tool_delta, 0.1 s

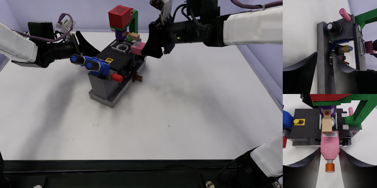R 29 311 465, -81 38 44, 47 0 88, 42. L -160 402 534, 77 27 58, 52 -80 -31, 37. Camera 483, 2 76 65, 100 -3 0

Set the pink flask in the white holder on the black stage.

R510499508501501499458 L500500500500500500501
